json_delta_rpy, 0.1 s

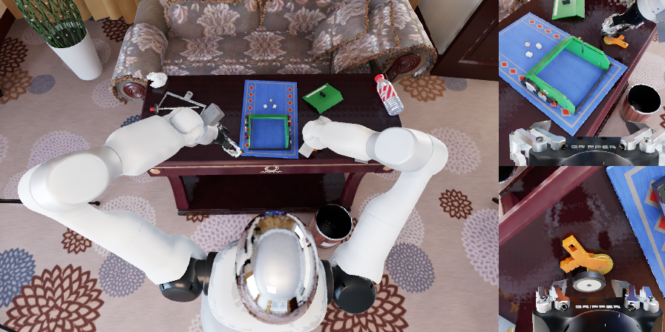R 620 -215 17, 54 -21 -82, 52 85 12, 65. L 470 113 160, 36 -45 -82, -79 -61 0, 103. Camera -84 43 1054, 46 2 -89, 6 -100 1

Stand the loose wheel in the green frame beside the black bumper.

{"right": {"position": {"x": -0.3, "y": 0.1, "z": -0.1}, "grip": 0.23}}
